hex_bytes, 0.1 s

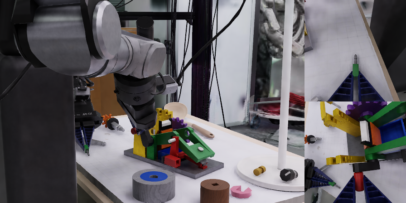R -35 292 1048, 5 71 71, 53 58 -62, 16. L -182 371 1158, 28 53 -80, -94 1 -33, 9. Camera 385, 0 21 98, 100 0 0

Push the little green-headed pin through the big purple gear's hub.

800800800800800800B6A8488067D87F6806825FFF
